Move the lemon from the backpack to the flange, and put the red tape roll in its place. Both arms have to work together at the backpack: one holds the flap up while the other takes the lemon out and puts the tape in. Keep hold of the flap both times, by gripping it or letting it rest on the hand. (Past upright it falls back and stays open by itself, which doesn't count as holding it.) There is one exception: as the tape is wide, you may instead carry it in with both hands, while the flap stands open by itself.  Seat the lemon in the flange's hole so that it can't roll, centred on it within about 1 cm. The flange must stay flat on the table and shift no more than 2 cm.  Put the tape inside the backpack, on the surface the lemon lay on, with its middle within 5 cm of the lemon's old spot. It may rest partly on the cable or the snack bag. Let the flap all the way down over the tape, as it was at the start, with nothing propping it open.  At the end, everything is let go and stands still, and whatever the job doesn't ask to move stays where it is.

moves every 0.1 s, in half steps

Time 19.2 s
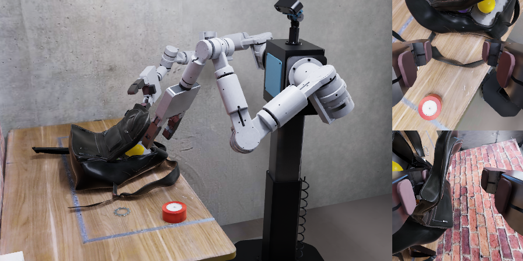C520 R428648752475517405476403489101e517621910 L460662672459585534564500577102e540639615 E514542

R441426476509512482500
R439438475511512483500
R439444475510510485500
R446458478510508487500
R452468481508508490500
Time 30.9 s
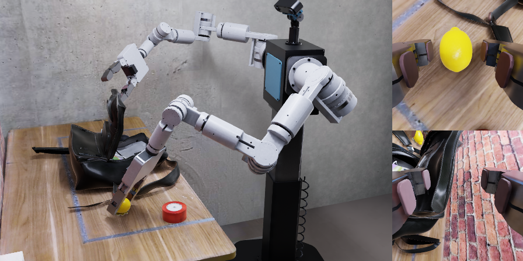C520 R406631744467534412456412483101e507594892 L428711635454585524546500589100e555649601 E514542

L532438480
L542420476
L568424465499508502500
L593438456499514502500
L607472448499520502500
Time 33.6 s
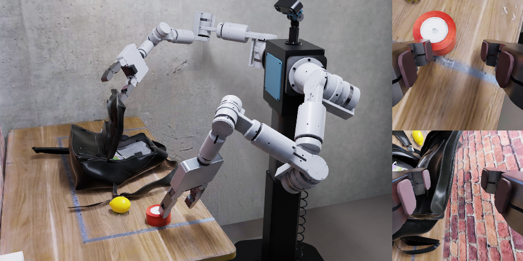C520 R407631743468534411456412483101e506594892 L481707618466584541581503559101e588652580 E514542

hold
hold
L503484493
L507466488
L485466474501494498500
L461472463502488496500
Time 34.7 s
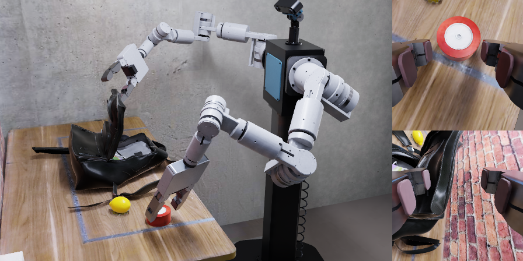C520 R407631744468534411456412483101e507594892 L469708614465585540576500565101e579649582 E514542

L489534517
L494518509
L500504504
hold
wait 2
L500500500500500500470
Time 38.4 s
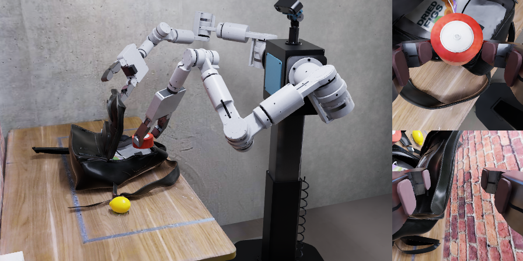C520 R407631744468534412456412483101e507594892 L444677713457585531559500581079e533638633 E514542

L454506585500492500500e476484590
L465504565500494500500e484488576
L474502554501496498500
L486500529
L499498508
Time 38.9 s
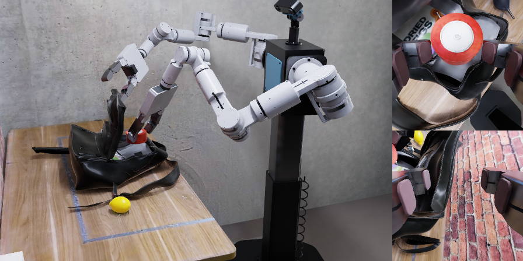C520 R407631744467534412456412483101e507594892 L436678728457585530556499583079e529634648 E514542

hold
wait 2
L484518507
L471536514
L471546514
L471550514
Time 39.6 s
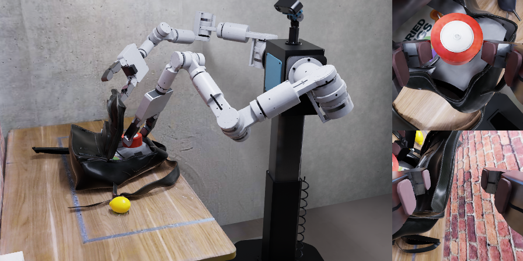C520 R407631744467534412456412483101e507594892 L430684730456585530555500583079e529636649 E514542

L484552508
L497552503
L502548501
L502544501
L500538500
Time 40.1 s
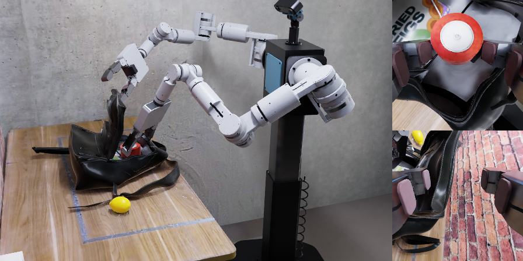C520 R407631744467534412456412483101e507594893 L428697731456585530555499583079e531642650 E514542

L503532499e504512489
L503516499e502504490
L501506498
hold
hold
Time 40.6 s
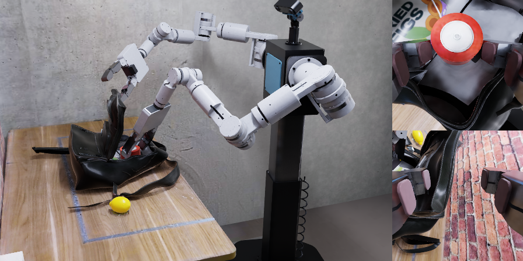C520 R407631744467534412456412483101e507594893 L428699731456585530556500583079e532643649 E514542

hold
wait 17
L500500500500500500534
L498500499500500500534
L500500500500500500512
hold
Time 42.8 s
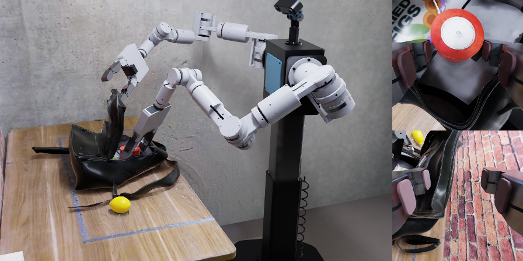C520 R407631744467534412456412483101e507594893 L428700731456585529555500583101e532643649 E514542

hold
hold
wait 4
L507484494
L515468491
L515462489
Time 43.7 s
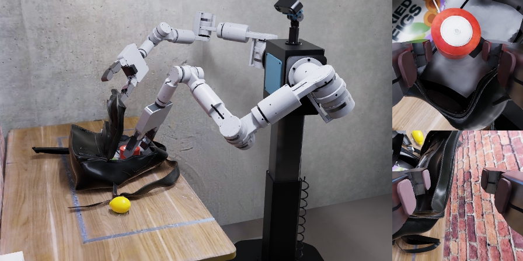C520 R407631744467534412456412483101e507594893 L431697730457585529555500583101e531642647 E514542

L516458487
L525448482
L530440480
L538426470
L545414458
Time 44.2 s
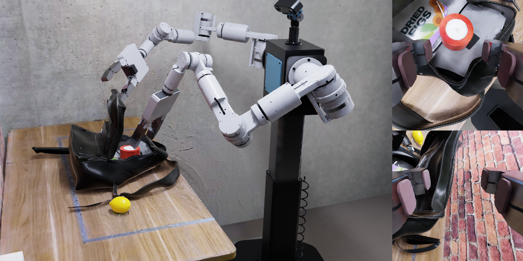C520 R407631744467534412456412483101e507594893 L440681723457585529555499583101e531638642 E514542

L548424435499502502500
L548438418499504502500
L542458402499506502500
L538472395502506501500e525518439
L540478391500506500500e528520442
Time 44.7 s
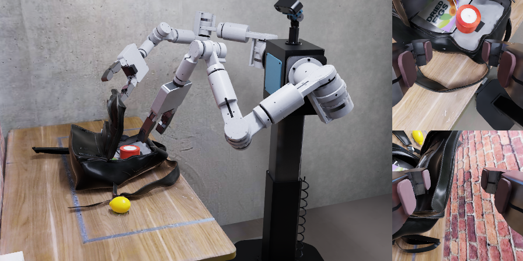C520 R407631744467534412456412483101e507594893 L452667699458585531560500580101e534637626 E514542

L540480395500506500500
L535480404502504501500
L529484412500504500500
L521488433
L517490448500502500500
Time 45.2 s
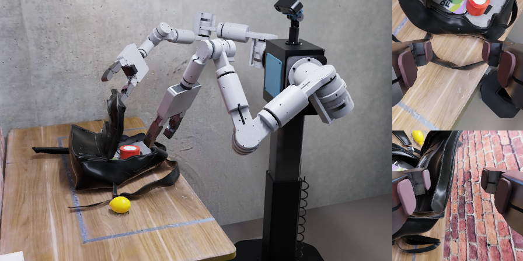C520 R407631744468534412456412483101e507594892 L461663677459585533563500577101e541637613 E514542

L508494475
L501498492e500506504
Le499506508
hold
hold
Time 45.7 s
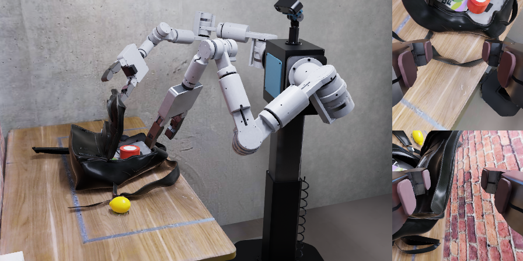C520 R407632744468534412456412483101e507595893 L462663674459585533564500577101e542638611 E514542

hold
R513506505496498505500
R527512509494496509500
R541526517494494508500
R550530520493492512500
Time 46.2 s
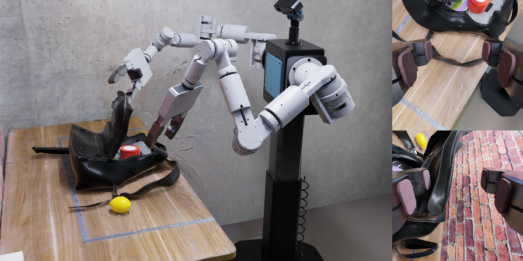C520 R414635745470528409463409484101e509601900 L462663674459585533563500577101e542638611 E514542

R557542524491490516500
R565552527491488518500
R562564528490488520500
R558572526490488520500
R552580526491488518500
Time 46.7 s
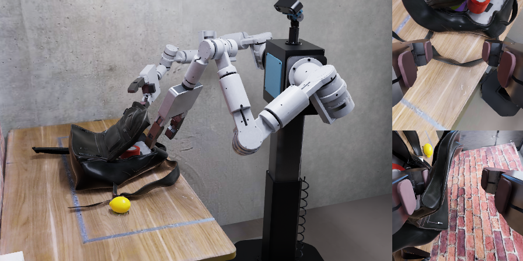C520 R431650751477514404485402489101e518624911 L462663674459585533564500577101e542638611 E514542

R545584523490488520500
R540582519491490516500
R536580517493492512500
R536566513496494509500
R535552510498496504500
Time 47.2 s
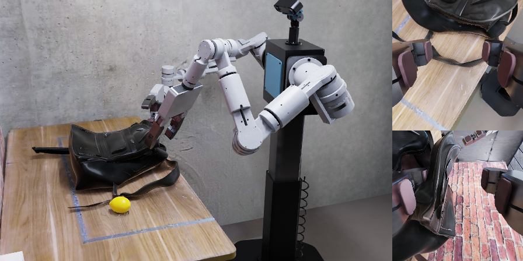C520 R442670756484506401499400494101e525644911 L462663674459585533564500577101e542638611 E514542

R534540507
R529534508
R523532507
R517528505
R515524506
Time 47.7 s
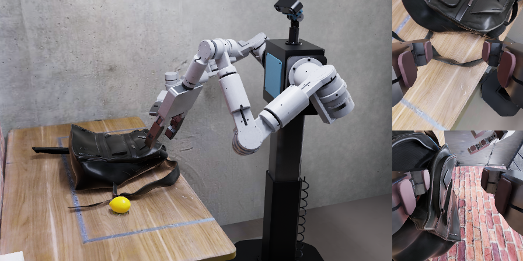C520 R449678757485506401500400494101e529648913 L462663674459585533564500577101e542638611 E514542

R512524507
R519514512
R524504516
R531496524
R537492530
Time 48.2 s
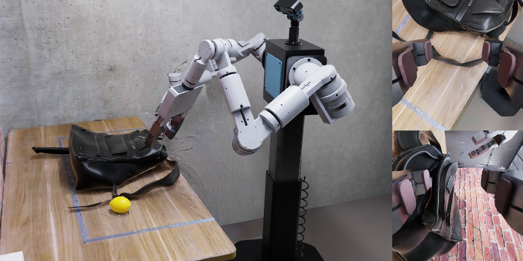C520 R456679761486505401500400495101e534647918 L462663674459585533564500577101e542638611 E514542

R542486535
R543480537
R538482533
R534484529
R519492516
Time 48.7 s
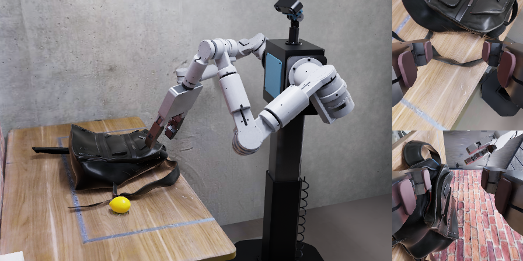C520 R466674769486505401499400495101e541641928 L462663674459585533564500577101e542638611 E514542

R502500505
hold
hold
hold
hold
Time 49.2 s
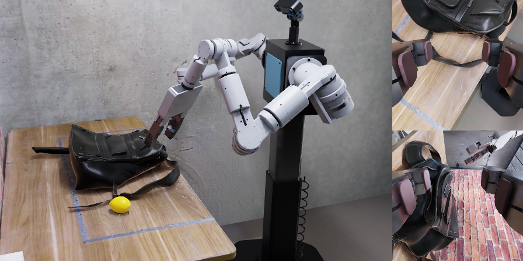C520 R466674770485506401499400494101e542640929 L462663675460585534564500577101e542638612 E514542

hold
hold
hold
hold
hold
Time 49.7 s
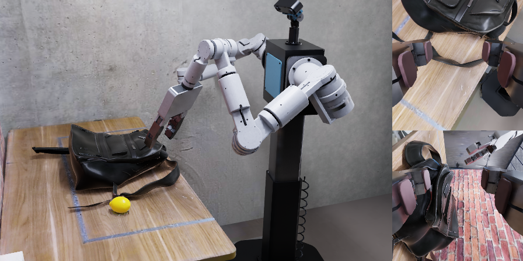C520 R466674770485506401499400494101e542640929 L462663675460585534564500577101e542638612 E514542

hold
hold
hold
hold
hold
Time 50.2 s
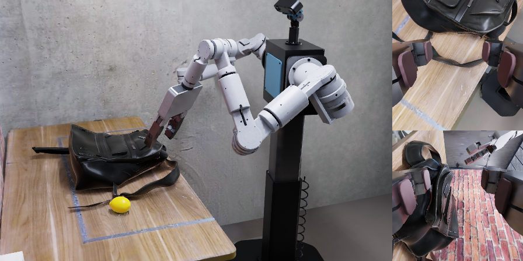C520 R466674770485506401499400494101e542640929 L462663675460585534564500577101e542638612 E514542

done
